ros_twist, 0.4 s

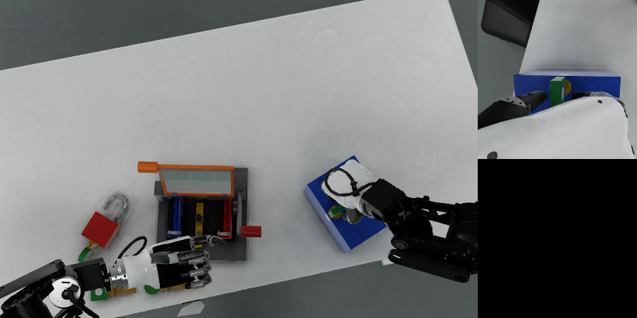R 321 -224 116, -25 11 -96, 93 30 -21, 29, tips -19 116 201, -19 170 220, -32 110 174, -53 115 167, -72 125 156. L 286 38 276, 2 -74 67, 21 -66 -73, 50, tips 29 106 190, 32 190 199, 39 126 148, 60 131 142, 81 134 135. Camera 170 16 1276, 25 -6 -97, -24 -97 0

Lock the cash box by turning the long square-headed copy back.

right_twist: {linear: {x: 0.000, y: 0.000, z: 0.000}, angular: {x: 0.00, y: 0.00, z: 0.00}}
right_gripper: {position: 0.031}
right_thumb: {thumb_x: 0.000, thumb_y: 0.000, thumb_z: 0.000}
right_index: {index_x: 0.000, index_y: 0.000, index_z: 0.000}
right_middle: {middle_x: 0.000, middle_y: 0.000, middle_z: 0.000}
right_ring: {ring_x: 0.000, ring_y: 0.000, ring_z: 0.000}
right_little: {little_x: 0.000, little_y: 0.000, little_z: 0.000}
left_twist: {linear: {x: 0.000, y: 0.000, z: 0.000}, angular: {x: 0.00, y: 0.00, z: 0.00}}
left_gripper: {position: 0.056}
left_thumb: {thumb_x: 0.000, thumb_y: 0.000, thumb_z: 0.000}
left_index: {index_x: 0.000, index_y: 0.000, index_z: 0.000}
left_middle: {middle_x: 0.000, middle_y: 0.000, middle_z: 0.000}
left_ring: {ring_x: 0.000, ring_y: 0.000, ring_z: 0.000}
left_little: {little_x: 0.000, little_y: 0.000, little_z: 0.000}
